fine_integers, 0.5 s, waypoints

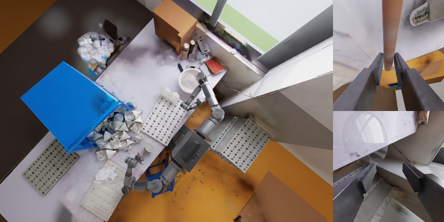R 146 -528 72, -28 -77 -58, -2 -59 80, 44. L 256 464 73, -32 10 -94, -49 -87 8, 16. Camera 288 -30 1511, 7 -8 -99, -76 -65 0
14564,-52776,7193,21935,-1789,-2970,4397,25642,46425,7340,-29740,8038,5386,1589

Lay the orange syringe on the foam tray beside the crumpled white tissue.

11614,-49363,6063,18134,2121,1553,6155,25117,62383,8409,-28659,10419,5096,0
